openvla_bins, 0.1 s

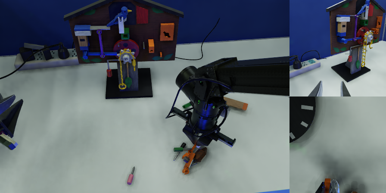R 140 125 708, -1 68 74, 79 46 -41, 5. L -285 12 575, 53 -68 51, 85 39 -35, 20. Camera 618, 0 -68 -73

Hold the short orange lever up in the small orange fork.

128 128 128 128 128 127 0 128 128 128 128 128 128 55
